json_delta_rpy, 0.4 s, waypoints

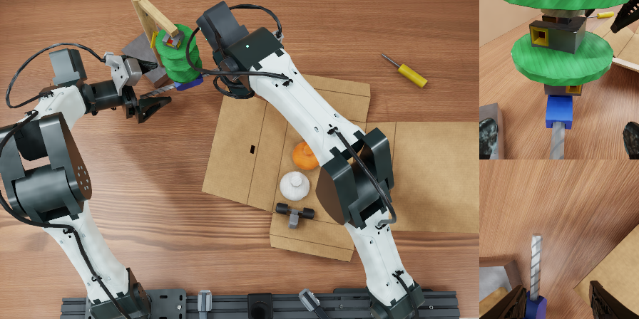R 472 42 129, 44 10 -89, -79 -43 -44, 45. L 463 212 105, 37 -89 -28, -92 -38 -1, 78. Camera 20 2 890, 32 4 -95, -1 -100 -5

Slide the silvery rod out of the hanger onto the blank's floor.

{"right": {"position": {"x": 16.3, "y": 8.9, "z": -4.2}, "rotation": {"roll": 5.0, "pitch": 1.8, "yaw": -3.6}, "grip": 0.42}, "left": {"position": {"x": -0.9, "y": -0.8, "z": 3.8}, "rotation": {"roll": -1.5, "pitch": -0.3, "yaw": -0.5}}}
